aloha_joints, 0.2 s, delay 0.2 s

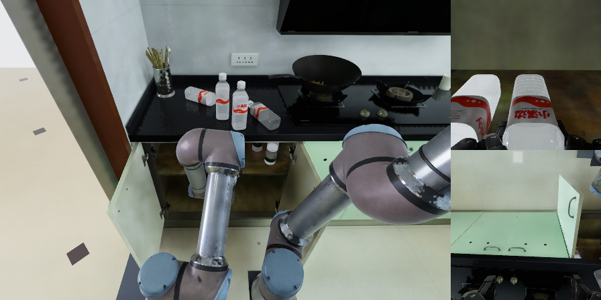R joints -20 -75 0 -11 -61 -109, 146 -548 397, 49 -11 -87, 5 99 -10, 88. L joints -100 -144 -111 54 99 -183, 701 -36 -286, 93 0 -36, 0 -100 0, 59. Camera -255 -2 583, 75 -2 -66, -2 -100 1
[-1.743, -2.513, -1.931, 0.940, 1.727, -3.192, 0.67, -0.349, -1.303, -0.007, -0.187, -1.061, -1.904, 1.00]

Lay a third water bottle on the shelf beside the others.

[-1.753, -2.483, -2.004, 0.982, 1.736, -3.195, 0.85, -0.349, -1.303, -0.007, -0.187, -1.061, -1.904, 1.00]
